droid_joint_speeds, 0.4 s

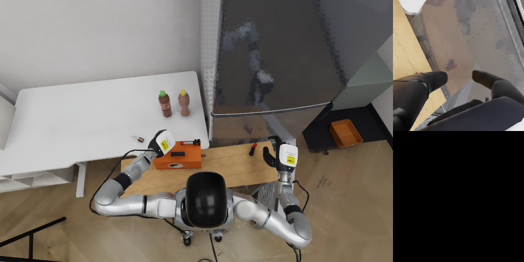R joints 67 -69 -25 -20 2 -13 -44, 282 -312 222, 77 39 -51, 63 -34 70, 37, tips -19 98 189, -19 148 198, -18 101 111, -37 101 107, -57 105 101. L joints -22 109 -48 -36 47 5 9, 322 189 171, 42 19 -89, 59 -80 11, 25, tips 10 101 189, 12 142 194, 12 102 112, 31 108 109, 50 113 101. Camera -112 24 1120, 46 -1 -89, -3 -100 -1

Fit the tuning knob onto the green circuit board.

[0.00, 0.00, 0.00, 0.00, 0.00, 0.00, 0.00, 0.58, 0.000, 0.000, 0.000, 0.000, 0.002, 0.001, 0.000, 0.000, 0.000, 0.000, 0.000, 0.000, 0.000, 0.000, 0.000, 0.06, -0.10, -0.05, 0.00, 0.12, 0.09, -0.03, 1.00, 0.000, 0.000, 0.000, 0.000, 0.000, 0.000, 0.000, 0.000, 0.000, 0.000, 0.000, 0.000, 0.000, 0.000, 0.000]
